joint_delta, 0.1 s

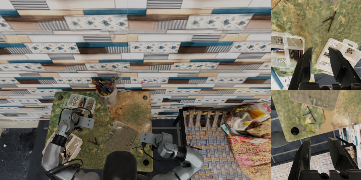R joints -66 -65 29 -48 35 91 60, 211 -113 141, 8 30 -95, 97 -23 1, 29. L joints -88 86 -67 6 -12 13 -92, 276 253 163, -2 -10 -99, -99 10 1, 29. Camera 29 -46 1142, 44 3 -90, 4 -100 -1

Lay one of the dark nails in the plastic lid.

R353544678536537505463499 L484493478471549444503499
